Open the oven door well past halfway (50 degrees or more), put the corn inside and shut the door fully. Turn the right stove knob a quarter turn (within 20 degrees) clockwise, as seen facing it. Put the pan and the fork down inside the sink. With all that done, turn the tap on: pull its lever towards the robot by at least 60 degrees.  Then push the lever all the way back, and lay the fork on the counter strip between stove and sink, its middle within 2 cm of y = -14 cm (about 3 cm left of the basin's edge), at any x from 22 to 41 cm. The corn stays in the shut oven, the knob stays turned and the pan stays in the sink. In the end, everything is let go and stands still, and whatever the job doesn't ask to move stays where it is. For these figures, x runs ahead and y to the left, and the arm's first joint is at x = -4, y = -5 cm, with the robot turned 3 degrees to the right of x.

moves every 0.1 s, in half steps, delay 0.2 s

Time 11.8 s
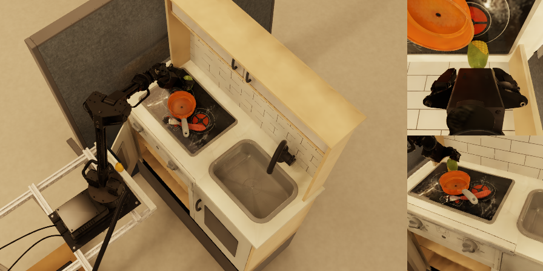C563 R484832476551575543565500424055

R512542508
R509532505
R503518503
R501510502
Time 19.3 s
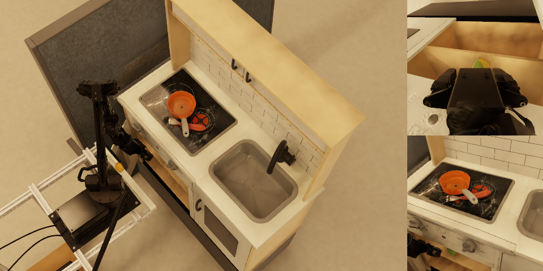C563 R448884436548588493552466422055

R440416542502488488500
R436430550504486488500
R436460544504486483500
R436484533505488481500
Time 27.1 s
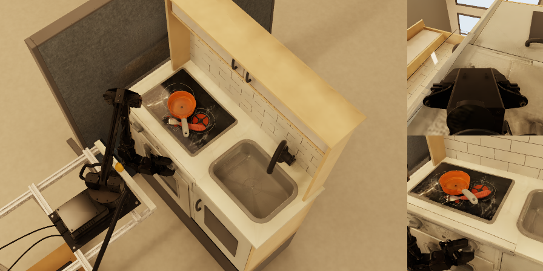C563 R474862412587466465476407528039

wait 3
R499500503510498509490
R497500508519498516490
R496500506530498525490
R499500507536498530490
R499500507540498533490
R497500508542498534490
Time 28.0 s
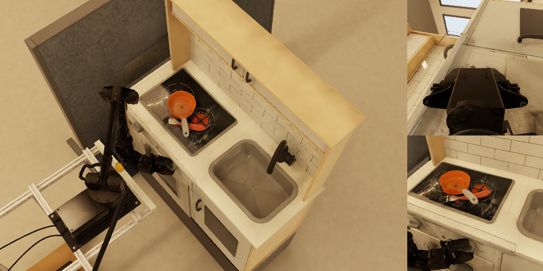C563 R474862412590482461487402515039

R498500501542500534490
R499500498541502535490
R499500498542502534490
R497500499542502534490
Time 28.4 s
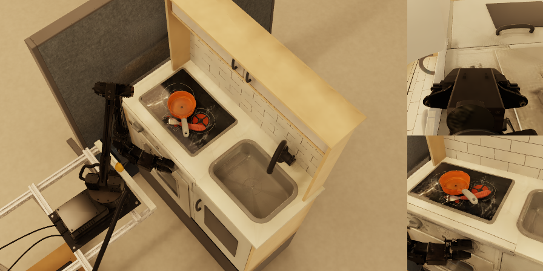C563 R474863412591514461510401488039

R497498499541504535490
R497498499541504535490
R497498499542504534490
R497498499542502534490
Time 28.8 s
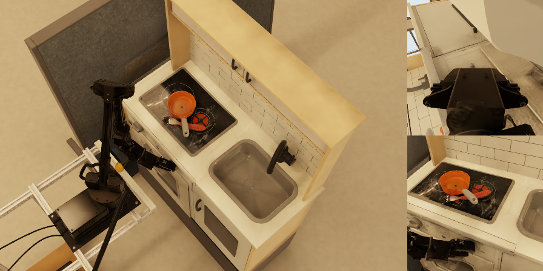C563 R473864412584546470533414462039

R497496499541504535490
R497496499541504535490
R499496498539504532490
R499496498536504529490
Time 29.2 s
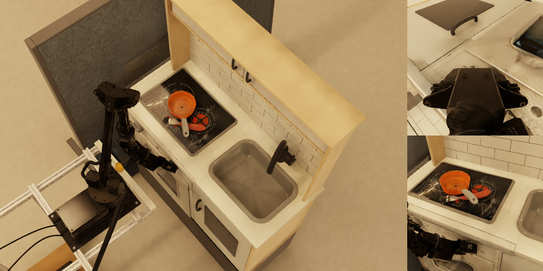C563 R473865413567573489553442438039

R498496496524504521490
R500494496516504513490
R501494497509502507490
R500494496
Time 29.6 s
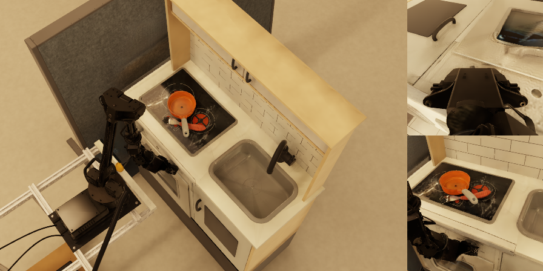C563 R473865413555583502560462430039

R501496497
R499496498
R499496498
R499496498
R499496498
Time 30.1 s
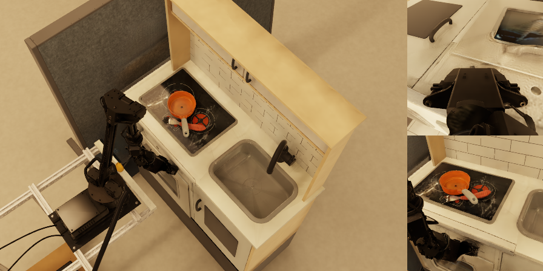C563 R473865413553584504561465429039

R499496498
R499496498
hold
R499498498499500498514
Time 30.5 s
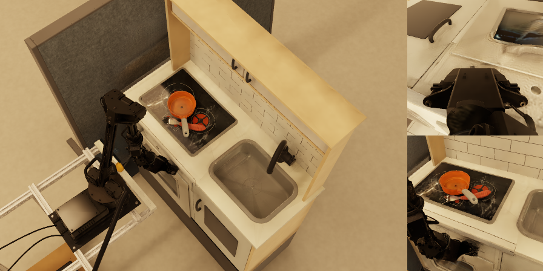C563 R473865413553585504561465429039

R497496499501500497510
R496496502501498497508
R499500507
R489492494
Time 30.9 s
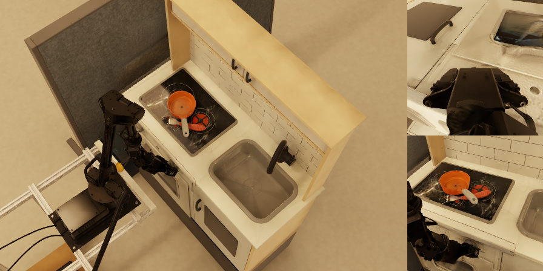C563 R471864412552585504562466429049

R477484481499502498500
R478484489502512499500
R485486511505516502500
R481482517510524502500
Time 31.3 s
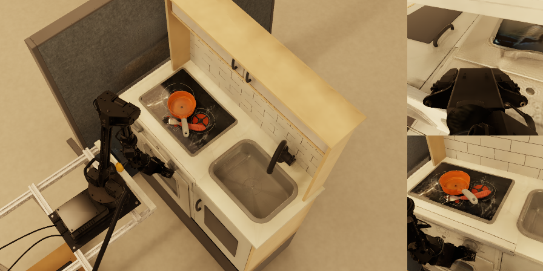C563 R468861409553584502558466426049

R475474519516532502500
R476464516519536499500
R479458513522538495500
R483452511526544494500
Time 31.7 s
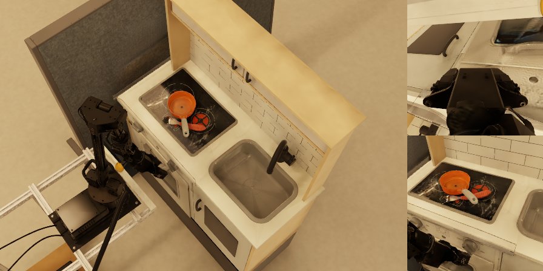C563 R464857408552585495540470414049

R486446512528550495500
R488434514532562498500
R492424516535572501500
R505424533537570506500
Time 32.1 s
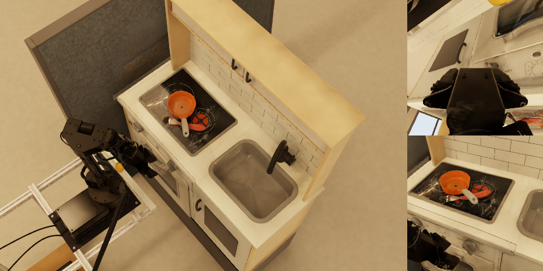C563 R459847407549586486498486401049

R516430543535568511500
R538444556530576516500
R555456564528580521500
R566468570527580523500
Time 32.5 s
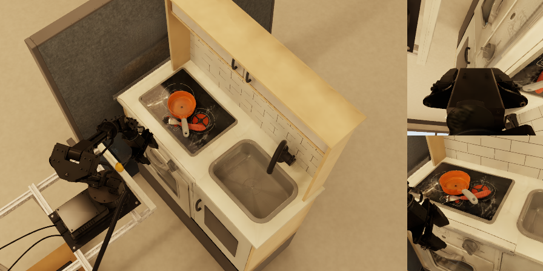C563 R460835414538591487457506410049

R572476570525580524500
R575484571524578527500
R575490571525574529500
R565510558521560524500
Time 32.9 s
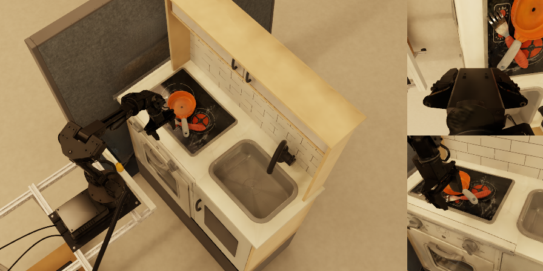C563 R473826431514599495412510453049

R556524546517546519500
R531540524508526514500
R514550507501512508500
R505534502500506504500
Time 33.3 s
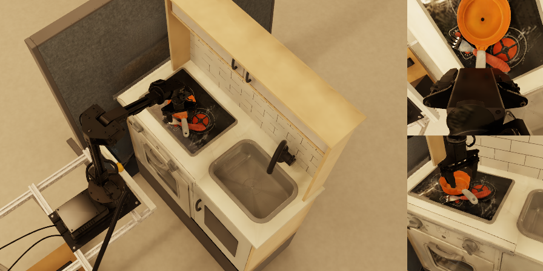C563 R482828440500600504401501483049

R503516503
R503508503
R503508503
R505508502
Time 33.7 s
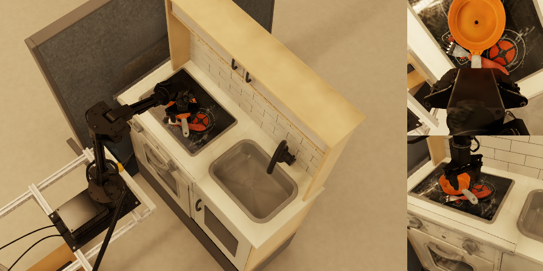C563 R483831441501600505401501485049

R503508503
R503506503
R502502504
R503500501
hold
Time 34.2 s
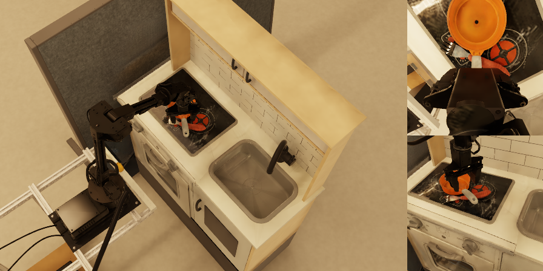C563 R483832441499600505401500486049

hold
R500506500500500500485
R500512500500500500485
R500530500500498500492
R499544498
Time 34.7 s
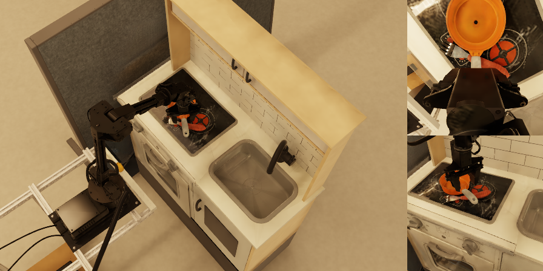C563 R483833441500600505401501486035

R495542493
R495530493
R497514497
R497506497
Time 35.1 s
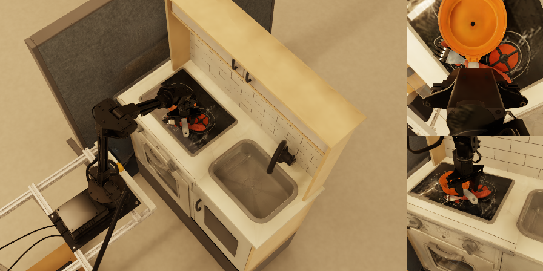C563 R484839441500600506401501487035

R497502497
hold
R497502497
hold
hold
